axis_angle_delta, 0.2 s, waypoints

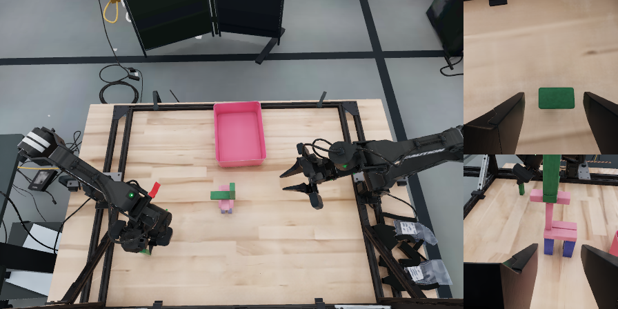R -39 -133 232, -10 88 -47, 99 11 0, 33. L -190 304 65, -55 9 -83, 15 99 1, 45. Camera -321 16 1036, 42 0 -91, -2 -100 -1

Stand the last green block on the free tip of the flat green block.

right position: 0.0 0.0 0.0; rotation: -0.98 0.16 -0.11 0.3; gripper: 3.2
left position: 0.0 0.0 0.1; rotation: 0.96 0.08 0.25 0.1; gripper: 1.4
